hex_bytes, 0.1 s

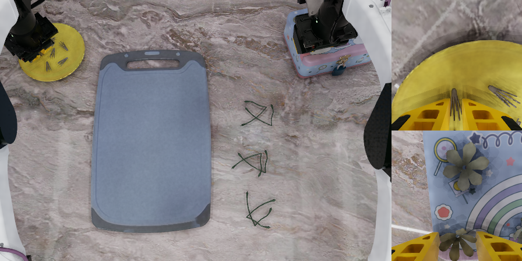R 222 780 487, -4 98 17, 97 0 23, 32. L -368 855 522, -12 99 13, 72 0 69, 10. Camera 871, -2 93 36, 100 2 0

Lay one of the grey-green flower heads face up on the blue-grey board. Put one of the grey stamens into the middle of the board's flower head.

8147D576C8048277CBB597F78007C3800800800F04
